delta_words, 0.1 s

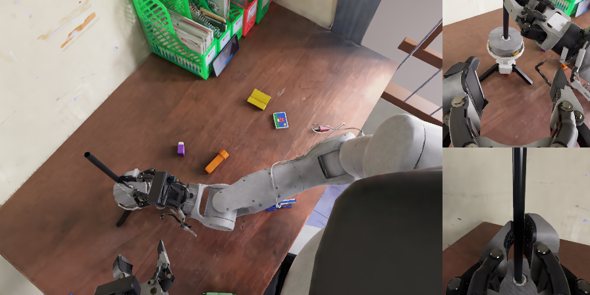R -230 658 173, -95 -25 20, 21 0 98, 11. L -166 655 20, -28 25 93, 95 -10 31, 73. Camera 903, 0 93 36, 100 0 0

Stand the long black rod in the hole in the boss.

R left 1 down 3 away 1 tipaway 0 close 11 L right 0 tipaway 0 open 1
